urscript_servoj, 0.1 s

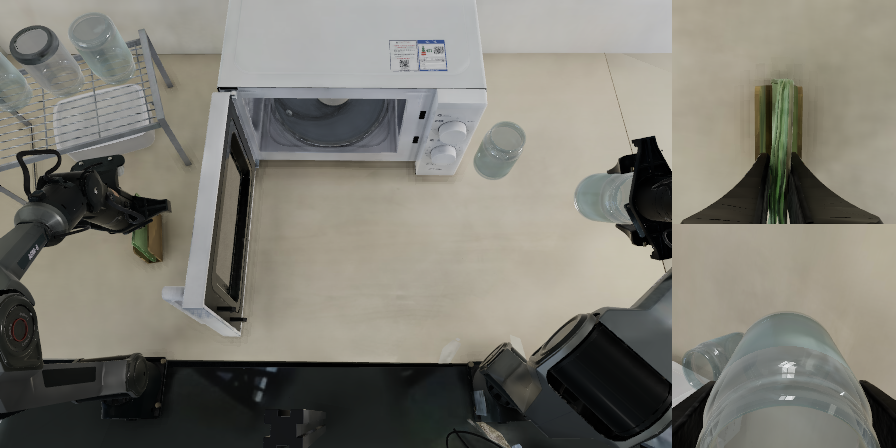R joints -49 77 -64 23 64 25, 254 -462 230, 44 -1 -90, -88 -19 -43, 75. L joints 5 86 -42 1 39 -5, 276 330 89, 21 4 -98, 18 -98 0, 8. Camera -47 -48 866, 38 2 -93, 1 -100 -2
servoj([-0.8547, 1.3442, -1.1164, 0.3941, 1.1140, 0.4382]) # right
rq_move(63) # right
servoj([0.0840, 1.4984, -0.7413, 0.0106, 0.6826, -0.0804]) # left
rq_move(235) # left

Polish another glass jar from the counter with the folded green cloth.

servoj([-0.7921, 1.2586, -1.0874, 0.4490, 1.0755, 0.5077]) # right
rq_move(168) # right
servoj([0.0856, 1.4480, -0.7985, 0.0093, 0.7893, -0.0768]) # left
rq_move(255) # left
